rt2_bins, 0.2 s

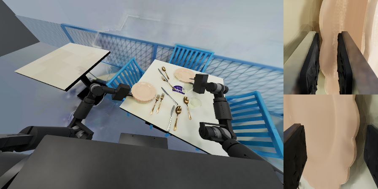R 752 -418 40, 80 16 -58, -56 -11 -82, 36. L 542 130 21, 32 -70 -64, 27 -58 77, 11. Base. Head 6 54. Camera 152 8 609, 56 6 -82, 10 -99 0

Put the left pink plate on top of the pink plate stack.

0 129 129 125 128 128 128 150 128 128 128 128 128 128 255 128 128 128 128 128
